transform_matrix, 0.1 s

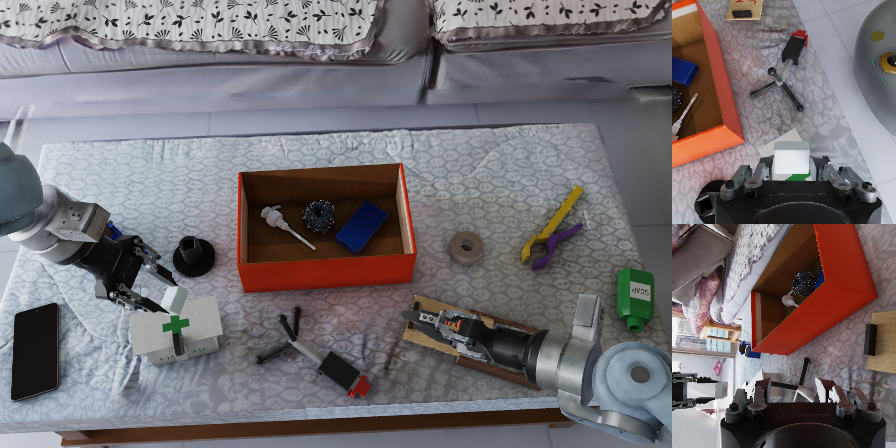R 445 -132 158, 48 75 -45, -6 -49 -87, 50. L 495 220 164, -4 -43 -90, -95 31 -10, 38. Camera 116 -3 967, 52 -2 -85, -5 -100 0
right matrix: 0.877 -0.057 0.478 0.445 -0.442 -0.485 0.754 -0.132 0.189 -0.873 -0.451 0.158; gripper: 0.050
left matrix: -0.321 -0.946 -0.041 0.495 -0.847 0.306 -0.434 0.220 0.423 -0.105 -0.900 0.164; gripper: 0.038

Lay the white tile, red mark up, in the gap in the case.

right matrix: 0.888 -0.017 0.459 0.453 -0.441 -0.308 0.843 -0.099 0.127 -0.951 -0.281 0.170
left matrix: -0.249 -0.967 -0.059 0.495 -0.728 0.227 -0.647 0.165 0.639 -0.118 -0.760 0.163; gripper: 0.000
